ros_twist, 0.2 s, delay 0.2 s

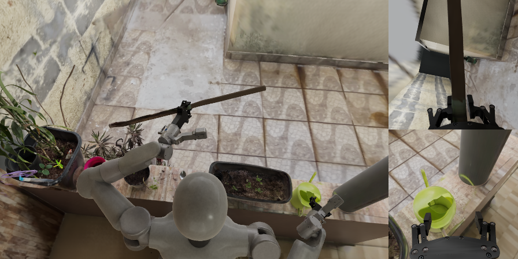R 237 -598 277, 58 -58 -58, -71 -70 0, 71. L 512 88 619, 94 -34 -7, -18 -29 -94, 23. Camera -141 23 1454, 54 3 -84, 9 -100 2

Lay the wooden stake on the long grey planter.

right_twist: {linear: {x: 0.000, y: 0.000, z: 0.000}, angular: {x: 0.00, y: 0.00, z: 0.00}}
right_gripper: {position: 0.071}
left_twist: {linear: {x: -0.020, y: -0.098, z: -0.082}, angular: {x: 0.11, y: 0.14, z: -0.12}}
left_gripper: {position: 0.000}
